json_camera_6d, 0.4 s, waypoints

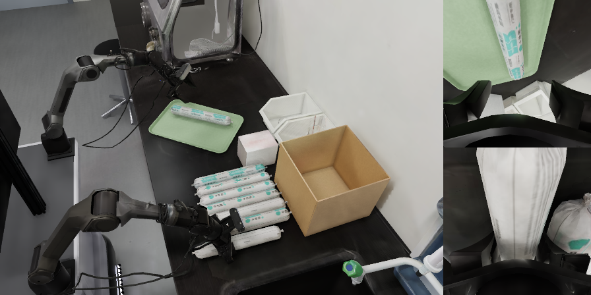R 30 322 1132, 44 51 74, -28 -71 65, 41. L -138 -235 1515, 63 60 49, 40 -80 45, 68. Camera 1039, 0 -71 -70
{"right": {"position": [0.030, 0.322, 1.132], "rotation": [-0.854, 0.494, 0.162, -0.285, -0.705, 0.650], "gripper": 0.041}, "left": {"position": [-0.138, -0.235, 1.515], "rotation": [-0.661, 0.091, 0.745, 0.400, -0.797, 0.452], "gripper": 0.068}}

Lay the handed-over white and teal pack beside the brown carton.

{"right": {"position": [0.075, 0.310, 1.130], "rotation": [-0.815, 0.553, 0.172, -0.305, -0.662, 0.684], "gripper": 0.027}, "left": {"position": [-0.151, -0.209, 1.551], "rotation": [-0.736, 0.176, 0.653, 0.386, -0.684, 0.619], "gripper": 0.067}}
